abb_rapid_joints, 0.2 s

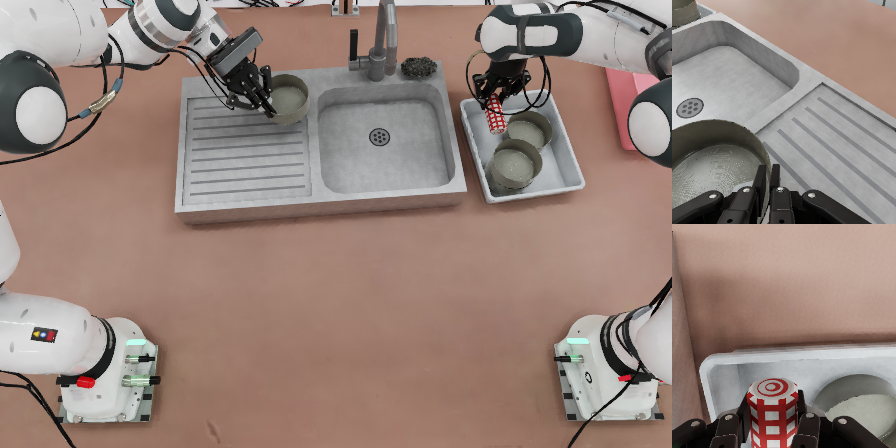R joints 23 36 -10 -100 11 125 2, 599 -355 76, -16 1 -99, 11 -99 -3, 38. L joints -9 36 -12 -95 -36 108 130, 526 192 152, -45 -56 -70, -77 64 -1, 9. Camera -99 33 1037, 36 1 -93, 0 -100 -1
T_ROB_R: MoveAbsJ [23.2,35.9,-9.5,-99.6,11.3,125.0,2.0], vmax, fine, tool0;
T_ROB_R: g_MoveTo 38.5;
T_ROB_L: MoveAbsJ [-8.5,36.5,-11.6,-95.1,-36.3,107.6,130.1], vmax, fine, tool0;
T_ROB_L: g_MoveTo 8.6;

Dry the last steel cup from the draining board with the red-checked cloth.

T_ROB_R: MoveAbsJ [23.8,26.8,-10.2,-105.1,9.7,122.5,1.0], vmax, fine, tool0;
T_ROB_R: g_MoveTo 0.0;
T_ROB_L: MoveAbsJ [-8.5,30.0,-12.8,-103.8,-39.3,109.6,129.7], vmax, fine, tool0;
T_ROB_L: g_MoveTo 0.0;
